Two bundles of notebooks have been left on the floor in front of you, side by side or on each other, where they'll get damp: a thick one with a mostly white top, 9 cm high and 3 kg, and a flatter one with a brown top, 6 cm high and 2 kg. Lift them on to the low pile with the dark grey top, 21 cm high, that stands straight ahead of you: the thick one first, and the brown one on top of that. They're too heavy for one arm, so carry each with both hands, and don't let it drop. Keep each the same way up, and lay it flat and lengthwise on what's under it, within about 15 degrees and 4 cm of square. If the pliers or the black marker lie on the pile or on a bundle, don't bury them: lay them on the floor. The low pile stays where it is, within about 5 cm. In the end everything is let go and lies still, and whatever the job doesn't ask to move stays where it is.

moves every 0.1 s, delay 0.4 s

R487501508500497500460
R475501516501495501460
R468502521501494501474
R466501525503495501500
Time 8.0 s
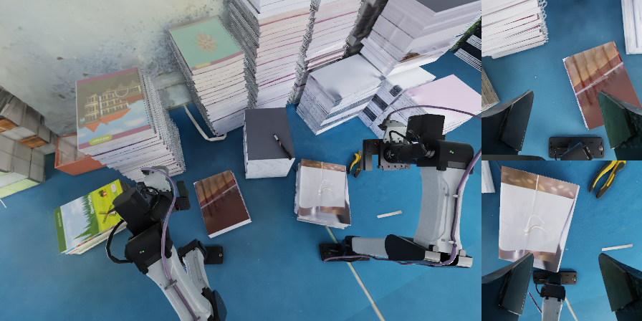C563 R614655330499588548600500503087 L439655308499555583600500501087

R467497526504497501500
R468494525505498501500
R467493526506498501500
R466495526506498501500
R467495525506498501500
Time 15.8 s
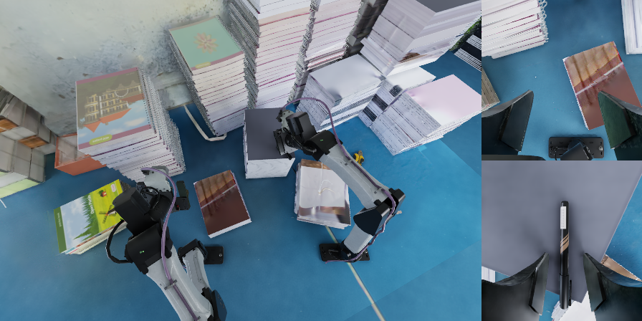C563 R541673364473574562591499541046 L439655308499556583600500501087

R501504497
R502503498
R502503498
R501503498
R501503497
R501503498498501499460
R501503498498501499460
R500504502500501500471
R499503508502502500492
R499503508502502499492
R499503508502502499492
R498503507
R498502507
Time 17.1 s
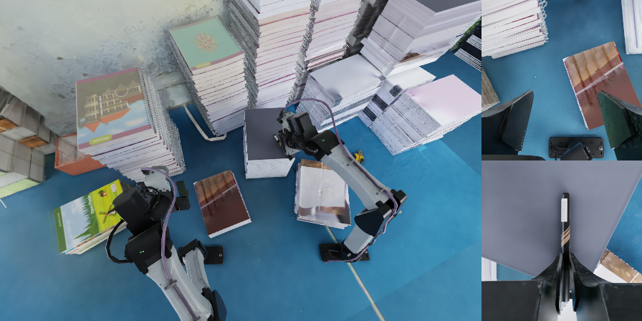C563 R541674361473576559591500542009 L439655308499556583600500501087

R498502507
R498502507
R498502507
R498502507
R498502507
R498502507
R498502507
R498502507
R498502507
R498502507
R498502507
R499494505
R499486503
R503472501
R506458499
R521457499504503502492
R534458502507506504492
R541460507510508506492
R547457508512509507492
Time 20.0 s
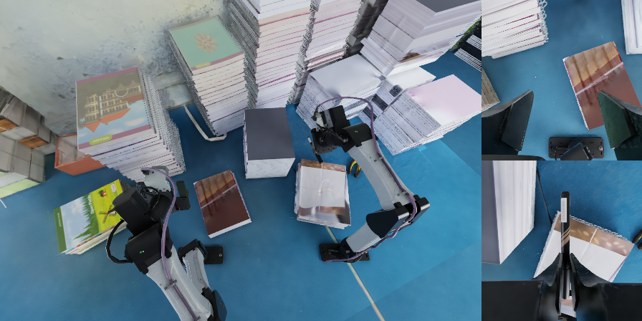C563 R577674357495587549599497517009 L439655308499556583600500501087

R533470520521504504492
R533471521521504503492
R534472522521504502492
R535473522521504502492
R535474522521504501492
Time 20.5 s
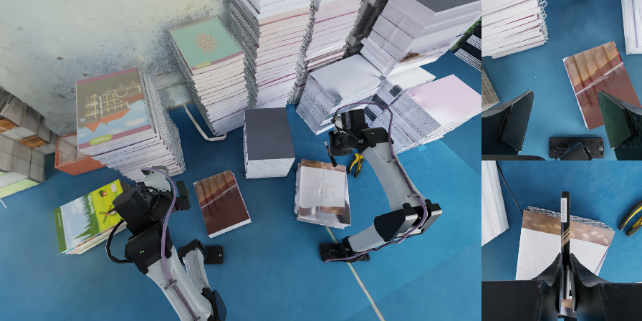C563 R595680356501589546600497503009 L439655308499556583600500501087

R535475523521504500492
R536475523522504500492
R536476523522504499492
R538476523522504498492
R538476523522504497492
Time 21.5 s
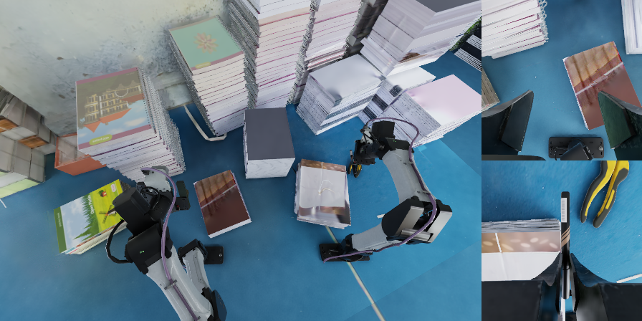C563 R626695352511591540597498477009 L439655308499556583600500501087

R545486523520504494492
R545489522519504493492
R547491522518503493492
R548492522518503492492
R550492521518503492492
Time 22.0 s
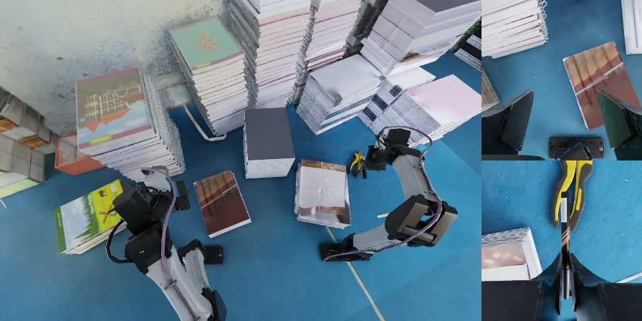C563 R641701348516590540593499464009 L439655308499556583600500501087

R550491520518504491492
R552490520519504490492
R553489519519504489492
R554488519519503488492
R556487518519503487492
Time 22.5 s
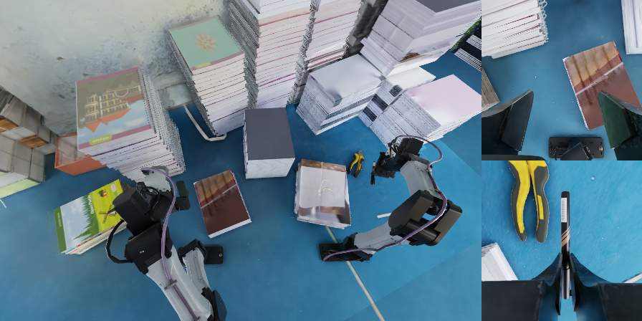C563 R655709344521590539588499453009 L439655308499556583600500501087

R557486518519503487492
R559485516519503486492
R557482517519503485492
R547478520517501485492
R535481525516498486492
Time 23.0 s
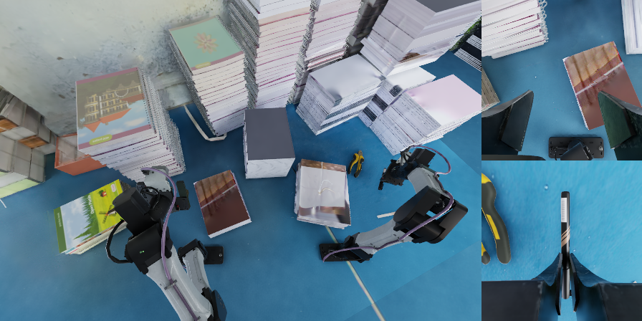C563 R670718339527588538582500443009 L439655308499556583600500501087

R527485528515496486492
R523489527514495487492
R523488526514495488492
R523482526514496488492
R521485525513496489492
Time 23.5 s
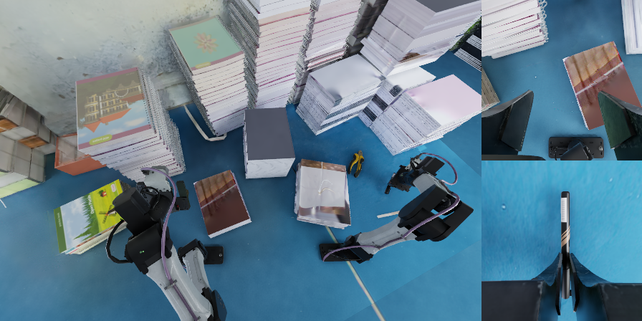C563 R680724336533586540577500436009 L439655308499556583600500501087

R520488524512496489492
R519491523512496490492
R519493522511496490492
R517495520510496491492
R516498519509496492492
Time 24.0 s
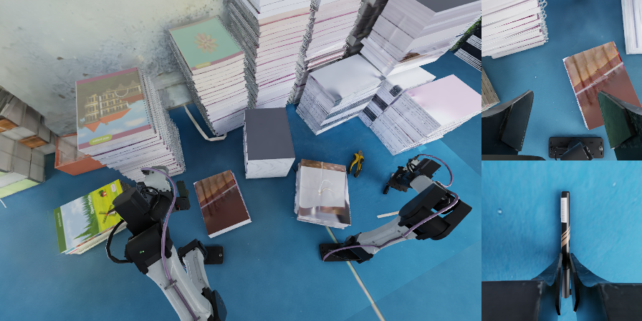C563 R681726337535584542577500437009 L439655308499556583600500501087

R515498518509496493492
R514498517508496493492
R512498515507496494492
R511498514507496494492
R511498514507496494492
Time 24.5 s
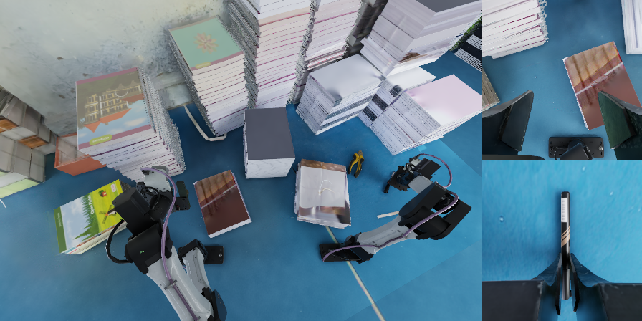C563 R683726339537581545577499437009 L439655308499556583600500501087

R511498514507496494492
R511498513506496495492
R510498513506496495492
R510498513506496495492
R510498513506496495492
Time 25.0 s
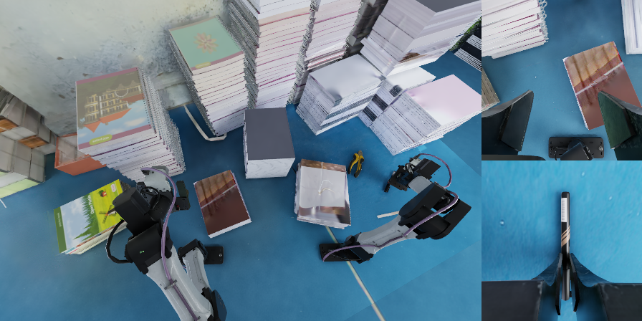C563 R683726339538580546577499437009 L439655308499556583600500501087

R510498513506496495492
R510498513506496495492
R510498513506496495492
R510498513506496495492
R510498513506496495492
R510498512506496495492
R508498510506496495540 L513507503498501495500
R505499507506496495540 L526515506496502491500
R503499503505497495540 L535521508494502487500
R504497500503498495540 L534522507494499486500
R504494500502498496536 L531519507496496486500
R505492499501499497519 L531517508497495487500
R506482499501499497500 L532517508497495487500
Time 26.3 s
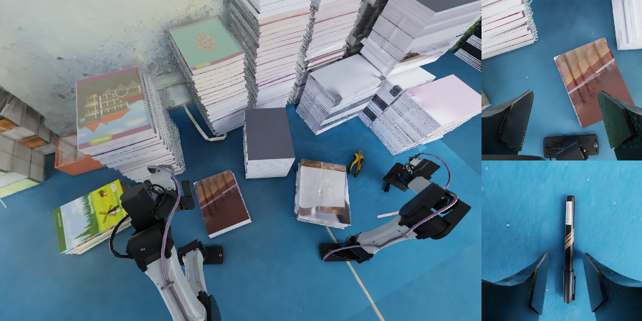C563 R683726341538578550579501438049 L446659309507559581600494495087

R506471499501499497500 L533514508497494487500
R506461499502500497500 L532514508497494487500
R498460499505501501500 L533514507497494487500
R492458502510502504500 L534514506497494488500
R489457507514503506500 L536514506496494488500
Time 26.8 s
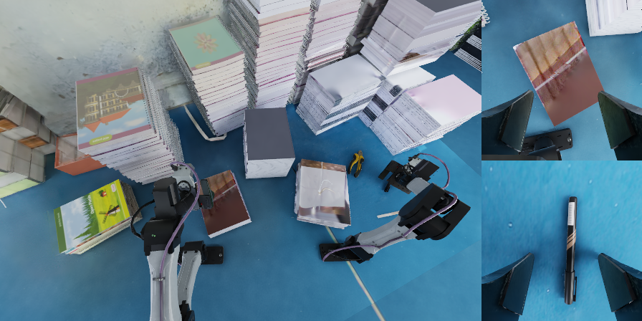C563 R683726341537578551580501440086 L462669310523566572597476491087

R487457511517504507500 L536513505496494488500
R485457514519503507500 L536513504497493488500
R485457515520503507500 L537515504496493488500
R485458516520503508500 L538514502496493488500
R485460516520504508500 L538512502496493488500
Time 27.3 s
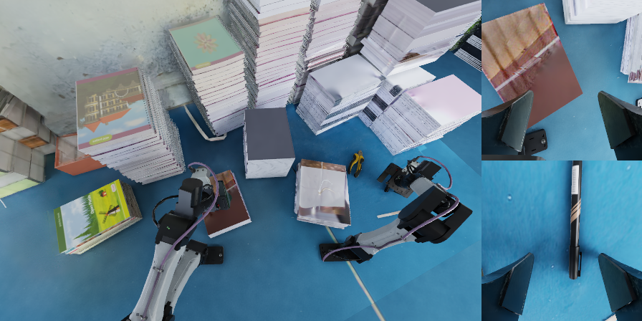C563 R676725335528585544577508437087 L478677308534568565592462491087

R485460516520504508500 L539511501496493488500
R484461515520503509500 L540511500496493488500
R483463515519503510500 L540511499496493488500
R483464515519503510500 L540511498496493489500
R482464515518503510500 L541509497497492488500
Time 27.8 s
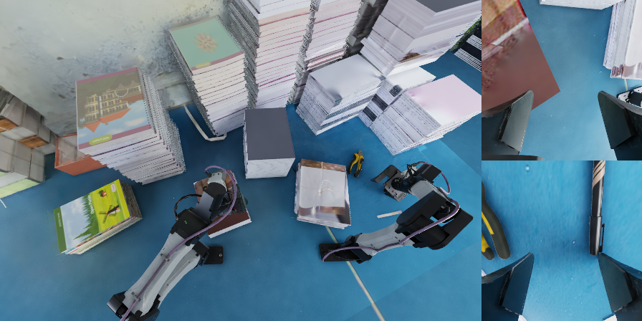C563 R665724333514587548569526432087 L494684305543570557587451495087

R481465514518503510500 L542507496497492488500
R482466513518503510500 L542508495496491487500
R482466512517503510500 L542507496496491487500
R483465513517503511500 L542507495496491487500
R483466513517503511500 L543506495497491487500
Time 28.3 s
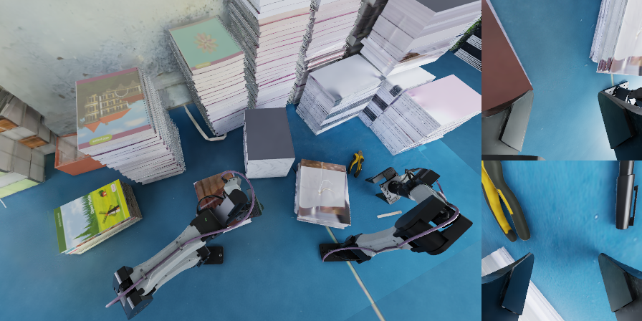C563 R655722331501585553556544430087 L510692300549571550582443501087

R484465513518503511500 L544505495497491486500
R484464513518503510500 L544504496497490486500
R485464513518503510500 L544504497497490486500
R487462514518503510500 L545503498497489485500
R488461514519503510500 L547502499498489485500
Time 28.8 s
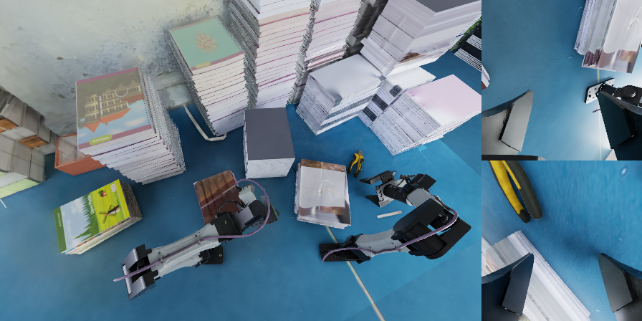C563 R644721329486581557540557428087 L526698294555570546575435509087

R488461513519502510500 L548500500498489484500
R487460512519502510500 L550497503498489483500
R488459512519502510500 L553493506499488481500
R489460512518502509500 L553488507500488481500
R495462513517501505500 L542485507501490483500
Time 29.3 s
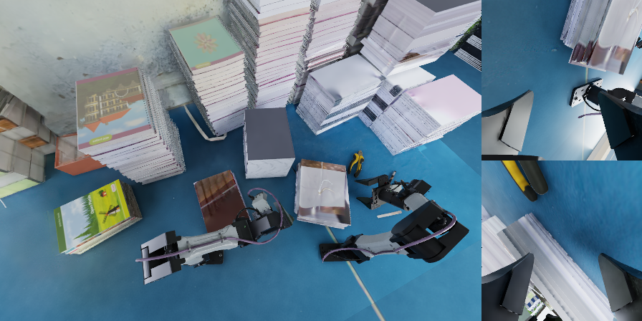C563 R635719327473574561521567428087 L542705289558568545568429519087

R501466514516500501500 L535485509501491485500
R505469514516500497500 L530487511502492486500
R507471513515499495500 L529491510502492488500
R508472513515499494500 L526493508501493490500
R510471513515499493500 L523491508501494490500
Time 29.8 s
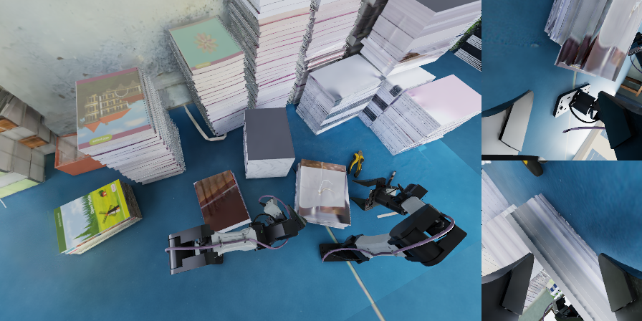C563 R628716327464566566504572431087 L556710288562563547557423527087

R510474513514499493500 L521489508502495491500
R509481511511499494500 L519490507502495492500
R508489509507499495500 L518491506502495493500
R507494506504500496500 L517492505502495493500
R505496504502500497500 L516493505502496493500
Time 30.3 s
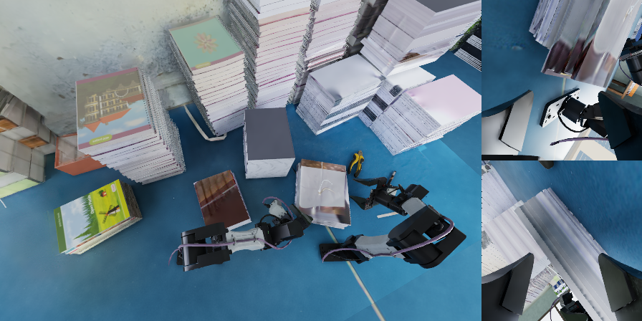C563 R627712327463561570502576435087 L564712290564558550549419531087

R504498502 L513493505502496494500
R502499501 L510491505502496495500
L509490505502497495500
L508490505502497496500
L508491504502497496500
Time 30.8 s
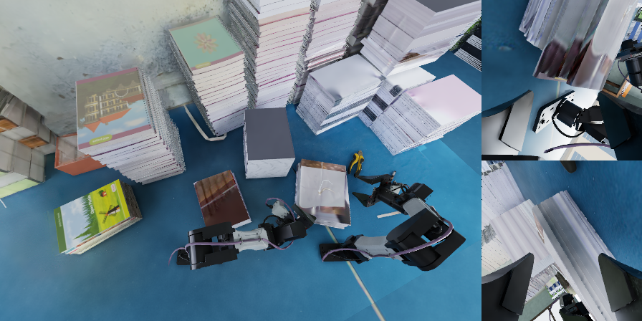C563 R629708330464557574506580441087 L567712290565556552546417532087

L508491504502497496500
L506493503502498497500
L503496502
L501499502
hold
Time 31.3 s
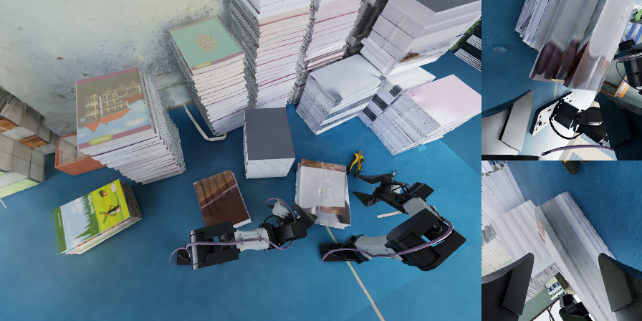C563 R629708330465557574506581441087 L568711291565554553543416532087

hold
hold
hold
L501506500
L501512500
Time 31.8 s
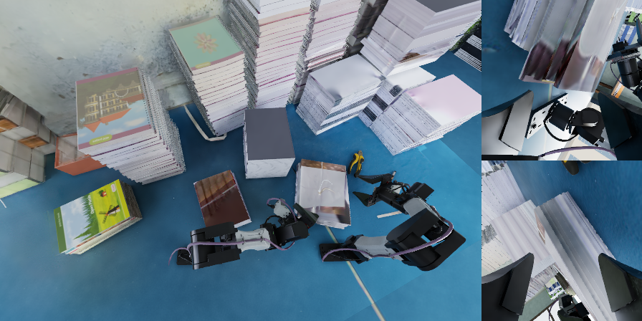C563 R629708330465557574506581441087 L570710292566552555541415532087

L501518501500500499500
L501521502
L501515504503500496500
L500510506504500495500
L501505510506500493500
L502502512508500492500
L503502512509501492500
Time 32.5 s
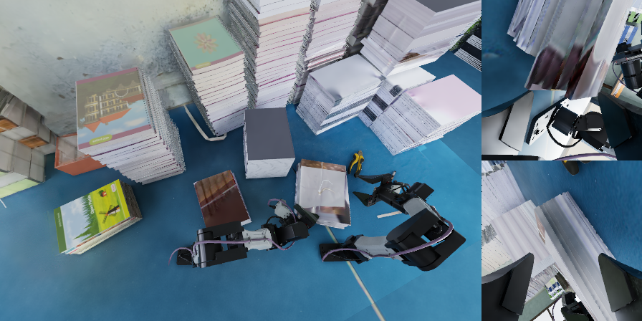C563 R629708330465557574506581441087 L572714292566551555540414532087

L501502513509500494500
L500500514508500494500
L497500513507499497500
L496501513506499498500
L497503512505500499500
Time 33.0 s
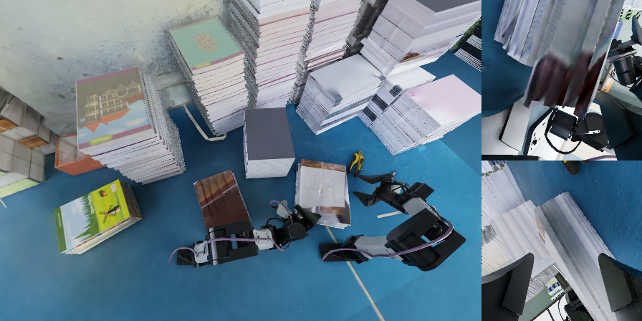C563 R629708330465557574506580441087 L575716293572540557530408526087

L498504513505500499500
L497505512504500500500
L497502509503500500500
L498500507
L497500506
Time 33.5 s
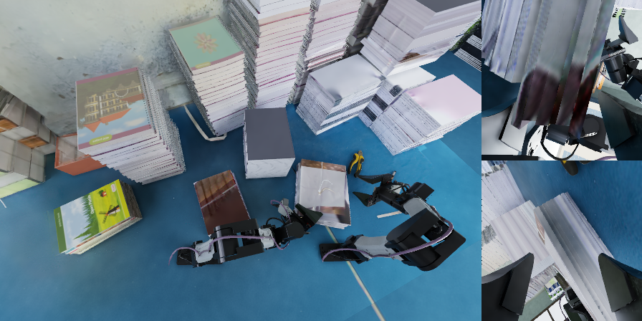C563 R629708330465557574507580441087 L577715296574532559524405521087

L497502506
L497503506
L497503504
L498504501
L499503499
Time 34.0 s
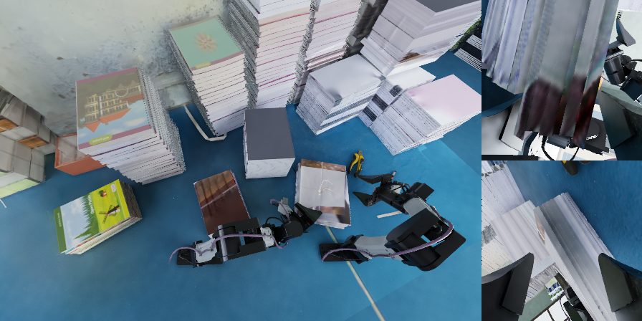C563 R629708330465557574507580441087 L577715297574530560522404520087

L499503498
L499503498
L498503499
L498503499
L498503499
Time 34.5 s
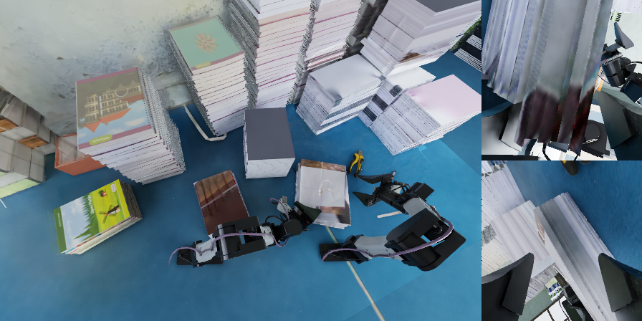C563 R629708330465557574507580441087 L577715299574529561523404518087

L498503499
L499502499
hold
hold
L500500500500500500460
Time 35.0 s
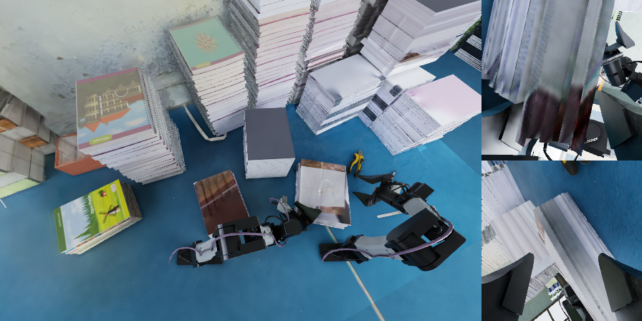C563 R629708330465557574507580441087 L577715299574529561523404518087

L500500500500500500460
L500501500500500501460
L500502499501500503460
L500503499501500504460
L500503499501500503460
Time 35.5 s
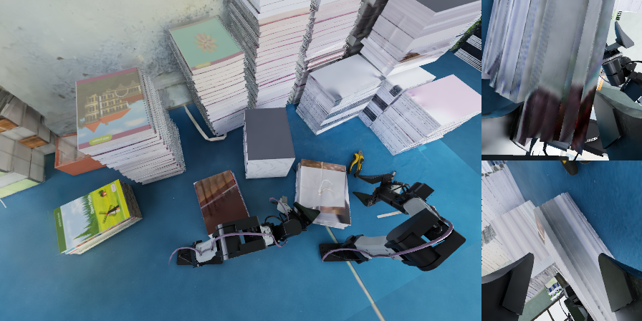C563 R629708330465557574507580441087 L577715299574528560522404518071

L500503499501500503490
L500502499501500503490
L500502500501500503490
L500502500501500503490
L500502500501500503490
L500502501501500503490
hold
L500494501
L501486500
L502480500
L501474500
L500477501
L499480502
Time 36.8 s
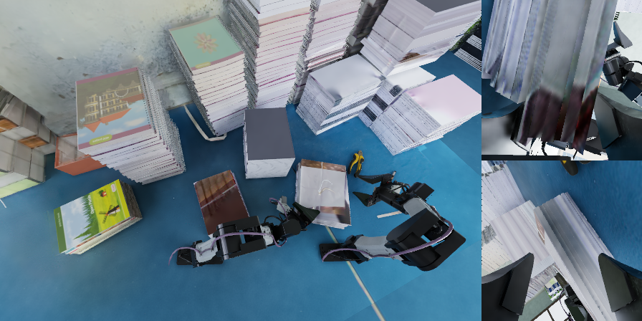C563 R629708330465557574507580441087 L577715299575528560521404519070

L498482503502498497490
L498481503502498497490
L498480503502498496490
L498480503502498496490
L497483503502498497490
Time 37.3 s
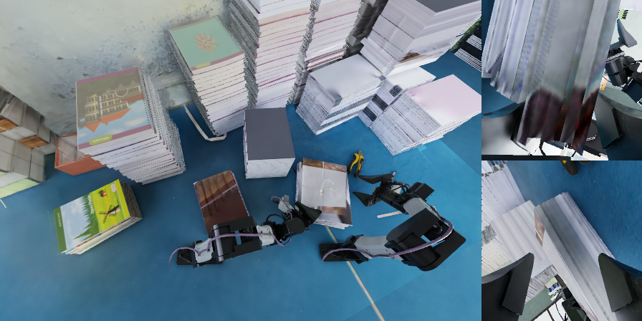C563 R629708330465557574507580441087 L577713298574533559526406520070

L497484503502498496490
L497484503502498496490
L497484503502498496490
L497484503502498496490
L498484502502498496490
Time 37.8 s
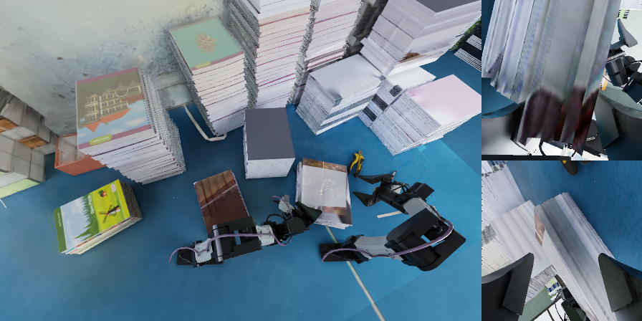C563 R629708330465557574507580441087 L578713298574534559527406520070

L498484502502498496490
L497484503502498496490
L497484503502498496490
L497484503502498496490
L498479504500498496490
L498475505498498496490
L498471506496498496490
L499468505494498495490
L499467507493497494490
L500464508492496493490
L500462510491495492490
L500460512490494491490
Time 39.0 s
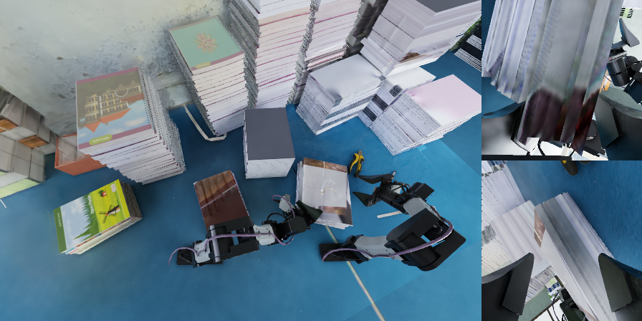C563 R629708330465557574507580441087 L578712298573537557530407521069

L500458514490493490490
L500457516490491489490
L501455517488490487490
L501453518487490487490
L502452520486489486490
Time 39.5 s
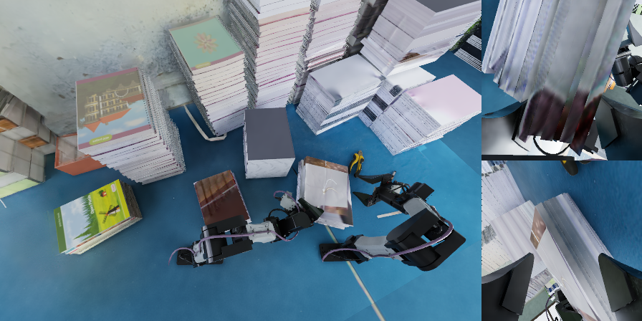C563 R629708330465557574507580441087 L578709298572545552537411526068

L502450522485488485490
L502448524485486484490
L502446526485485483490
L501448526487485483490
L501451525489485482490
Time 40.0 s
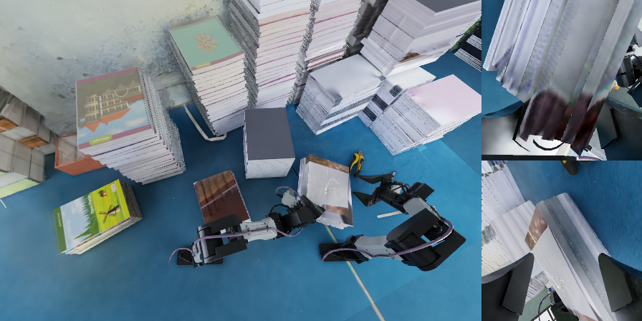C563 R629708330465557574507580441087 L578706299571552548542414529067

L501454524490484482490
L501455524491484482490
L501455524491484482490
L501455524491484482490
L501458522492485483490
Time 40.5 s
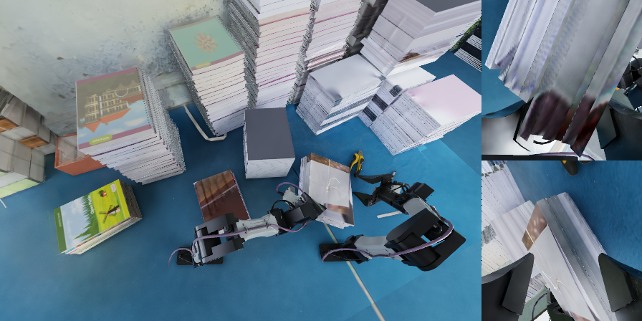C563 R629708330465557574507580441087 L578703299570556544544417535066

L502461520493486484490
L503463518494487484490
L504465517494488485490
L505467515495489485490
L505468514495489486490
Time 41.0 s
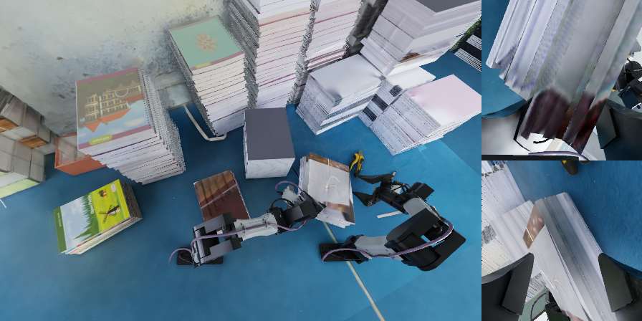C563 R629708330465557574507580441087 L578701301570556545542417538066

L505470513496490487490
L506473511497492488490
L507478507498495489490
L509482502499499491490
L510486499501501493490
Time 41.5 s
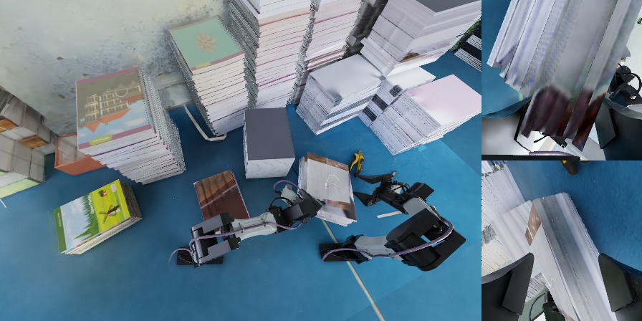C563 R629708330465557574507580441087 L577699303569555547536417543065

L510487498502502494490
L509488498503503495490
L509488498503503495490
L509488499503503495490
L509488499503503495490
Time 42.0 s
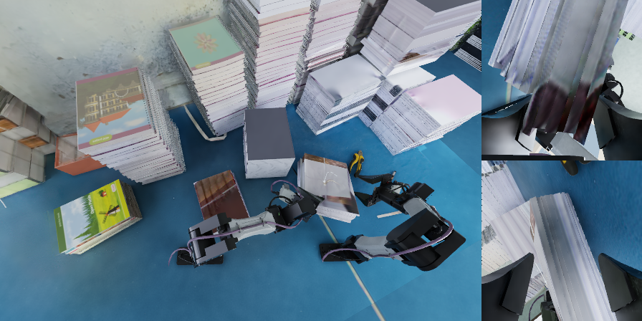C563 R629708330465557574507580441087 L576696306568553551529417549064

L509488499503503495490
L508488499502502495490
L508488498502502495490
L508488499502502495490
L508489499503503495490
L508489499502502495490
L508489499502502495490
L508489499502502495490
R497500502501500501500 L508488499502502494490
R494500504502499502500 L508488499502502492490
R495500503 L508488499502502492490
R493500504503499502500 L507488499501501491490
R491500505504499503500 L507488499501501490490
R491500505504499503500 L507488499501501489490
R491498506505498503500 L507487500501500488490
R491496508506498503500 L506487499501500487490
R491496507505498503500 L506487500501500487490
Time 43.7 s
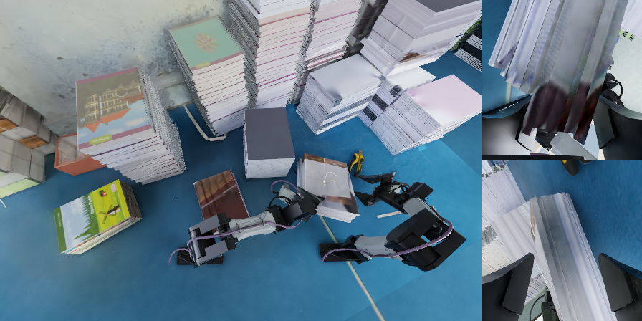C563 R628709330465557574505580441087 L576696306568553551528417549063

R492497505505498503500 L506487500501501487490
R495496503504498503500 L507486500502501488490
R495497503504498503500 L507486500502501489490
R495497502503499502500 L507485500502501489490
R496497502503499502500 L507485500502501489490
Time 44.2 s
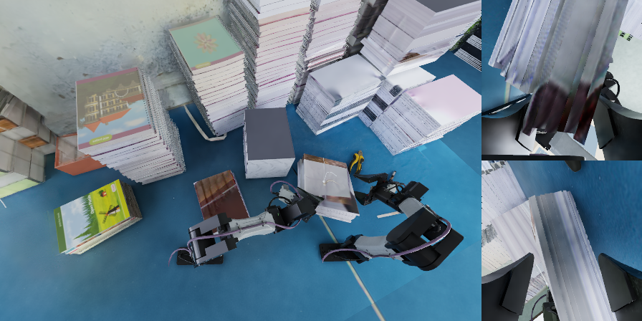C563 R626709332464556575505581442087 L576696306568552551526417550063

R496498501502499502500 L507485500502501489490
R498498501 L507485500502501489490
R498499501 L507485500502501489490
L507485500502501489490
L507485500502501489490
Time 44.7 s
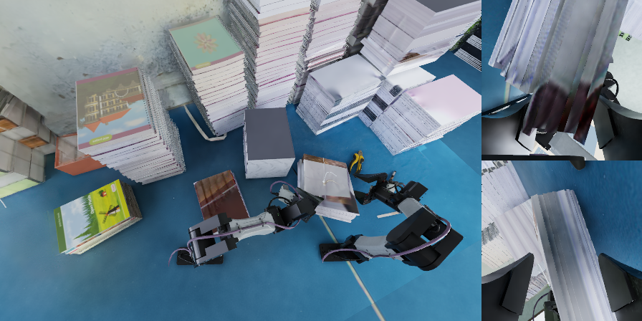C563 R626709332462554576504582443087 L576696306568552551526417550063

L507485500502501489490
L507485500502501489490
L507485500502501489490
R495503500501500501500 L507485500502501489490
R490504501503499503500 L507485500502501489490
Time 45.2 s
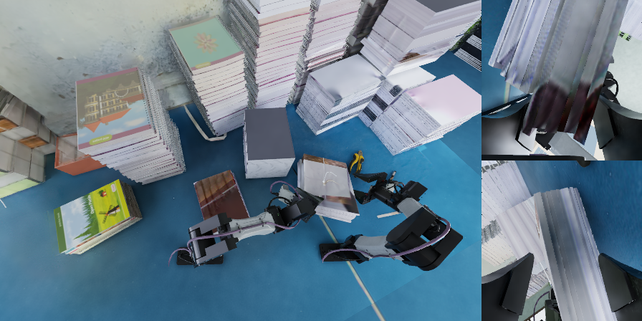C563 R625708333461552576503583445087 L576696306568552551526417550063

R486505502504499504500 L507485500502501489490
R487502504506499504500 L507485500502501489490
R492503505506500503500 L507485500502501489490
R496505505507500502500 L507485500502501489490
R499505506507500501500 L507485500502501489490
R500506506507500502500 L507485500502501489490
R500505506507500502500 L507485500502501489490
